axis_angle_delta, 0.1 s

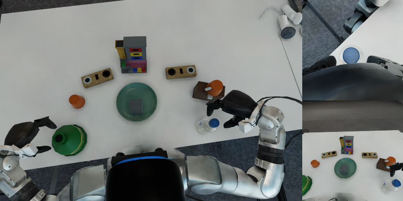R 144 -251 152, -37 35 -86, 68 73 1, 51, tips -26 51 123, -26 116 124, -53 48 55. L 142 328 122, -11 -50 -86, 98 -22 0, 58, tips 29 47 122, 32 121 119, 58 47 55. Camera 61 -17 725, 29 -3 -96, -10 -100 0

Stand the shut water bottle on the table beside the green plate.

right position: -0.7 0.7 -1.8; rotation: -0.85 0.14 0.50 0.7; gripper: 5.8; thumb: 0.0 0.1 0.0; index: 0.0 -0.1 0.0
left position: 0.0 0.0 0.0; rotation: 0.27 0.96 -0.03 0.1; gripper: 6.5; thumb: 0.0 0.1 0.0; index: 0.0 -0.1 0.0
